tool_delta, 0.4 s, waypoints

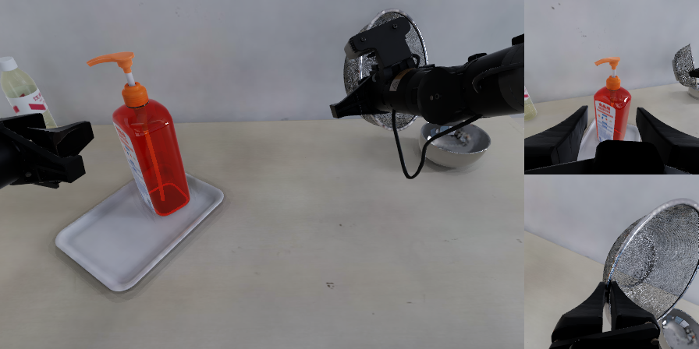R 165 259 509, -18 42 89, 93 -21 29, 8. L -236 199 314, 27 19 94, 96 0 -27, 61. Camera 457, -1 66 75, 100 2 0

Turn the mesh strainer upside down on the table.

R525506521509530604492 L500500500500500500502
